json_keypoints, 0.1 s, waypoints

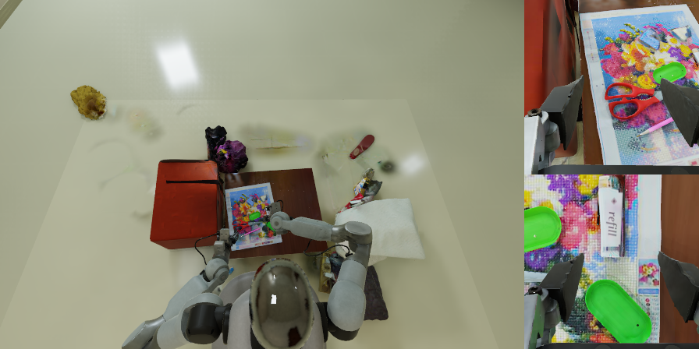R 484 -24 43, 37 10 -92, 16 -99 -5, 59. L 382 204 177, 77 -7 -63, -5 -100 5, 61. Camera 67 44 1445, 44 -1 -90, -1 -100 1
{"right": {"points": [439.1, -36.3, 153.3, 477.3, 15.1, 44.4, 489.9, -63.1, 40.7]}, "left": {"points": [289.2, 212.3, 252.6, 380.1, 163.9, 178.9, 384.0, 244.7, 175.2]}}

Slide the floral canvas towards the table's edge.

{"right": {"points": [404.4, -51.3, 156.2, 442.1, 0.9, 47.4, 454.8, -77.9, 43.3]}, "left": {"points": [264.6, 208.3, 203.1, 354.9, 161.0, 128.3, 358.0, 241.0, 124.3]}}
